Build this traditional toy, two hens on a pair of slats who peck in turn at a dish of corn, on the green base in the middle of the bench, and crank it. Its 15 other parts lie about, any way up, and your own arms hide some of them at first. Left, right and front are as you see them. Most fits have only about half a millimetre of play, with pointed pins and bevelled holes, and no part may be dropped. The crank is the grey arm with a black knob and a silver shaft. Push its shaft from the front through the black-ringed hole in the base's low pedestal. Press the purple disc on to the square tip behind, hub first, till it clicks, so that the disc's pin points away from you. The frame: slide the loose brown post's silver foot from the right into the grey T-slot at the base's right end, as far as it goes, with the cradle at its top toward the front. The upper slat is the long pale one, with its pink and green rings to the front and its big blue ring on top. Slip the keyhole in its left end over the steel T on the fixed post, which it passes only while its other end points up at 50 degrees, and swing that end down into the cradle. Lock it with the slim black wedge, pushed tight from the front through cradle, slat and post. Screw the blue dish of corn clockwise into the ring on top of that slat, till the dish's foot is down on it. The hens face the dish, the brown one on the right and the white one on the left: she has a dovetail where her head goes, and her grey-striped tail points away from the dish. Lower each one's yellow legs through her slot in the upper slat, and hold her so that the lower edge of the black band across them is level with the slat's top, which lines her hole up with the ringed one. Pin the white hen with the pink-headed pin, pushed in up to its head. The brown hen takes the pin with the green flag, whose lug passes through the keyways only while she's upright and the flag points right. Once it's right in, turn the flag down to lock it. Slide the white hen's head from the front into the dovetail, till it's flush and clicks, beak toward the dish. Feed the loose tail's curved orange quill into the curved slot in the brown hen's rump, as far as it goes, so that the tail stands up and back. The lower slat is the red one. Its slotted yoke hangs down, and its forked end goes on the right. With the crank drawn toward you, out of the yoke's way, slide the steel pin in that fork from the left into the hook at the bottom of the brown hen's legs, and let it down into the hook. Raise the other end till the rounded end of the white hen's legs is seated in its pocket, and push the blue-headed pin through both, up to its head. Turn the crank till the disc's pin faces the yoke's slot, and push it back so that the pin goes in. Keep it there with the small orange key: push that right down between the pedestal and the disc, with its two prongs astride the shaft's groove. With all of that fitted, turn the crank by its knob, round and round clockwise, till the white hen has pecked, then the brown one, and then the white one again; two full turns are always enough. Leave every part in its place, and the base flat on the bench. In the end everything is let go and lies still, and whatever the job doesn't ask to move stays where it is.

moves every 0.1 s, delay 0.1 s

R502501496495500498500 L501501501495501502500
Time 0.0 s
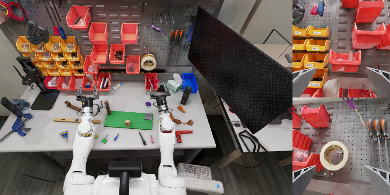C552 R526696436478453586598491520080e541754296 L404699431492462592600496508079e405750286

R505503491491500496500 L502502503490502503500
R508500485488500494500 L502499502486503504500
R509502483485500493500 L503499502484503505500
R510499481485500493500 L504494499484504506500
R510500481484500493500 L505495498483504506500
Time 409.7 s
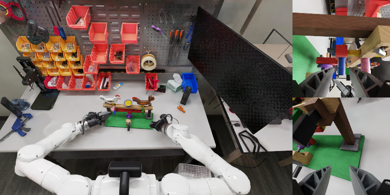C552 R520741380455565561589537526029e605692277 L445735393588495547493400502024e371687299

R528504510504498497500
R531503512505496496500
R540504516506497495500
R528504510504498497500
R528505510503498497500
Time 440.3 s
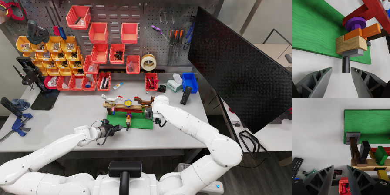C552 R525712387503587549400500505021e583646299 L465749371564561547570429496030e365684280

L461502502
L475501502
L475500502
L469500500
L463501504
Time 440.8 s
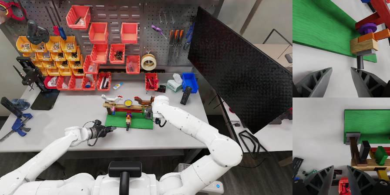C552 R525712387503587549400500505021e583646299 L451750370564561546570429496030e364691269

L475499503
L479499502
L481499501
L480500503
L484499502
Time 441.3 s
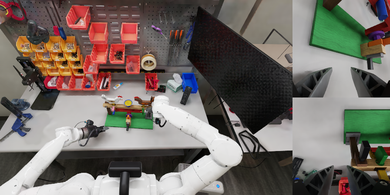C552 R525712387503587549400500505021e583646299 L439751370564561546570429497030e365695262

L487499501
L490499501
L491499501
L491499502
L491499502
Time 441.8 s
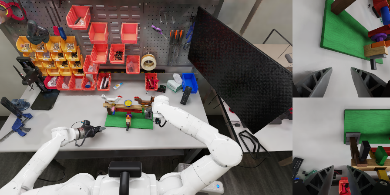C552 R525712387503587549400500505021e583646299 L434751370564561547570429497030e365697260

L491500501
L494499501
L497499501
L499499501
hold
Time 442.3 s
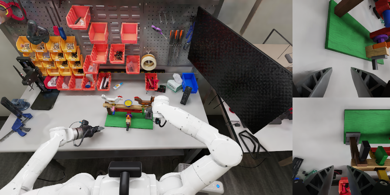C552 R525712387503587549400500505021e583646299 L431751370564561547570429497030e365697259

hold
hold
hold
hold
hold
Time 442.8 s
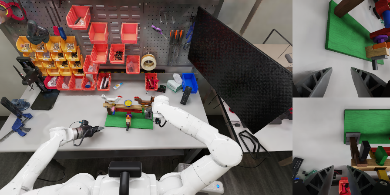C552 R525712387503587549400500505021e583646299 L431751370564561547570429497030e365697259

hold
hold
hold
hold
hold
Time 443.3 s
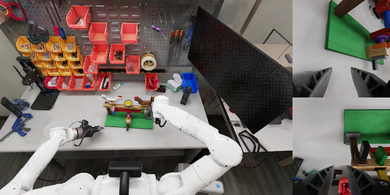C552 R525712387503587549400500505021e583646299 L431751370564561547570429497030e365697259

done
